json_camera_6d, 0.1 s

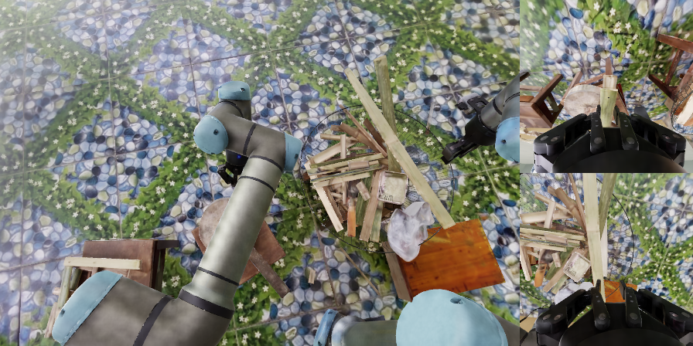R 536 -46 760, 7 42 90, 93 -36 10, 42. L -52 47 840, 3 77 64, 100 -7 3, 29. Camera 1180, 0 -27 -96
{"right": {"position": [0.536, -0.046, 0.760], "rotation": [-0.369, -0.831, 0.416, 0.927, -0.362, 0.099], "gripper": 0.042}, "left": {"position": [-0.052, 0.047, 0.840], "rotation": [-0.068, -0.635, 0.769, 0.997, -0.068, 0.032], "gripper": 0.029}}

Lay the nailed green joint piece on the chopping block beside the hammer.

{"right": {"position": [0.536, -0.046, 0.760], "rotation": [-0.369, -0.831, 0.417, 0.927, -0.362, 0.100], "gripper": 0.041}, "left": {"position": [-0.115, 0.081, 0.826], "rotation": [0.200, -0.618, 0.760, 0.969, 0.240, -0.059], "gripper": 0.000}}
